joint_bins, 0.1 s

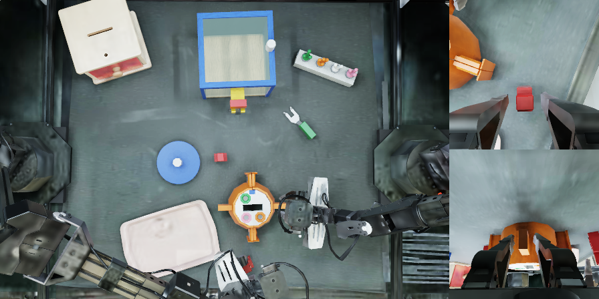R joints 29 -5 58 -86 21 114, -93 -145 43, 6 64 -77, -100 9 0, 26. L joints -30 40 -24 20 61 -60, -233 -60 61, 14 -37 -92, -93 -38 1, 35. Camera 0 -2 870, 5 0 -100, 1 -100 0

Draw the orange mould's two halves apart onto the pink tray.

124 127 129 120 122 127 109 128 126 126 127 132 130 152
